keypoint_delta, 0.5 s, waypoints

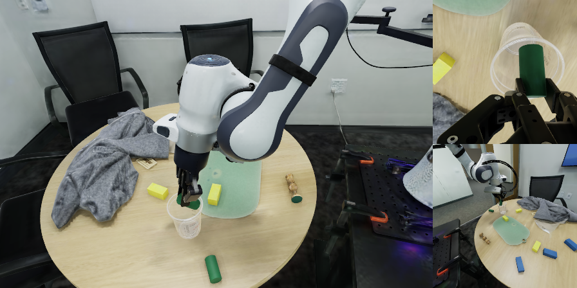R -95 506 407, -22 97 -9, 34 -1 -94, 28. Camera 651, -2 64 77, 100 3 0

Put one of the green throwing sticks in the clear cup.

R491539499506499473488500526
